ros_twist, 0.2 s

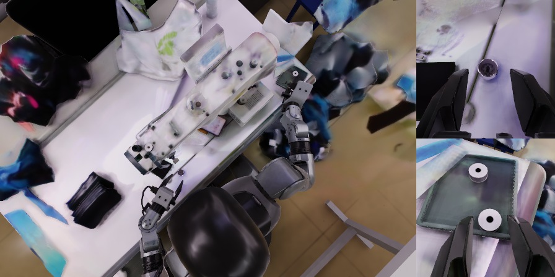R 111 -461 18, 38 -73 -57, -89 -46 0, 29. L 147 93 41, 26 -82 -51, -95 -30 0, 38. Camera 147 -59 792, 5 -4 -100, -66 -75 0

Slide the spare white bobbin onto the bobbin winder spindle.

right_twist: {linear: {x: -0.004, y: 0.000, z: -0.001}, angular: {x: 0.00, y: 0.02, z: -0.02}}
right_gripper: {position: 0.029}
left_twist: {linear: {x: 0.000, y: 0.000, z: 0.000}, angular: {x: 0.00, y: 0.00, z: 0.00}}
left_gripper: {position: 0.039}
